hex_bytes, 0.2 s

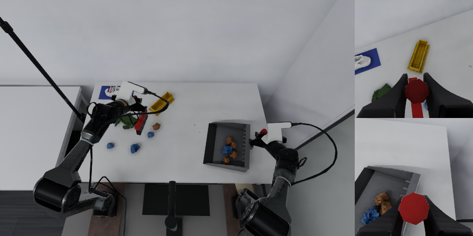R 360 782 368, -3 67 74, 100 -2 6, 20. L -169 689 484, 26 66 70, 93 3 -37, 19. Camera 957, 0 87 50, 100 0 0

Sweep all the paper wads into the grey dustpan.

800800800800800800FFF8038107FB800800800FFF
